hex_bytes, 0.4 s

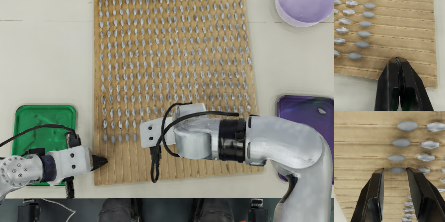R 54 702 104, 3 100 -1, -11 1 99, 26. L -124 705 52, 76 64 15, 17 2 -98, 0. Camera 721, 1 98 22, 100 -1 0

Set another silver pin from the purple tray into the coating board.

77F7FA75F80584E7FFAF27FF8077FF800800800FFF
